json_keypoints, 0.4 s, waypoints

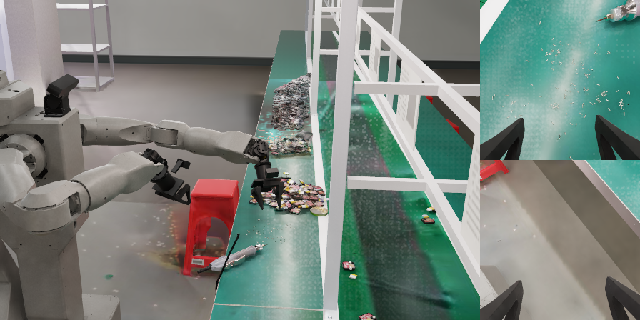R 515 -57 121, 36 47 -80, 80 -60 1, 70. L 821 10 78, 21 -66 -72, -95 -31 1, 61. Base. Camera 843 -1797 906, -7 94 -34, 100 7 0
{"right": {"points": [471.4, -113.3, 217.9, 478.8, -29.7, 121.2, 550.5, -83.5, 121.6]}, "left": {"points": [796.1, 89.2, 164.7, 782.8, -2.7, 78.5, 859.9, 22.6, 77.9]}, "base": [0.0, 0.0, 0.000]}

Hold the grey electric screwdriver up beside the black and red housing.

{"right": {"points": [471.5, -113.1, 218.0, 478.4, -29.5, 121.1, 550.8, -83.7, 121.7]}, "left": {"points": [796.0, 88.7, 165.1, 782.5, -3.1, 78.7, 860.1, 23.0, 77.7]}, "base": [10.1, -0.1, -0.006]}
